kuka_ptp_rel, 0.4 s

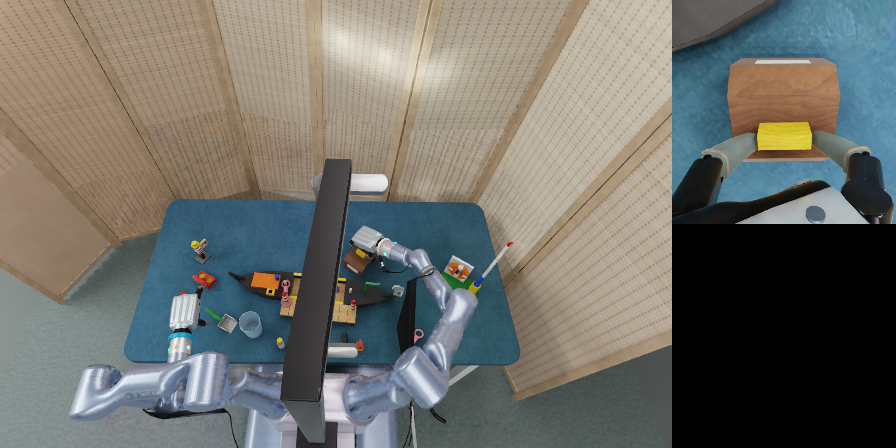R joints 49 -93 58 -49 -35 -24 -89, 529 -138 90, 0 0 -100, 63 78 0, 39, tips 3 69 132, 5 131 140, -7 87 84, -25 86 81, -44 91 80. L joints 5 -67 -2 -112 87 91 23, 274 377 172, 46 -27 -85, 89 20 42, 98, tips -2 38 136, -2 153 144, 11 83 87, 29 83 82, 48 89 80. Camera -164 -31 1333, 55 0 -83, 2 -100 2

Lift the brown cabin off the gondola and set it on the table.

R: PTP_REL {A1 -0.21, A2 -0.09, A3 -0.20, A4 -0.61, A5 -0.13, A6 0.85, A7 0.38}
R: GRIP(55.2)
R: SET_thumb({thumb_x 0.2, thumb_y -4.1, thumb_z 0.6})
R: SET_index({index_x 0.0, index_y 3.2, index_z 0.5})
L: GRIP(98.0)
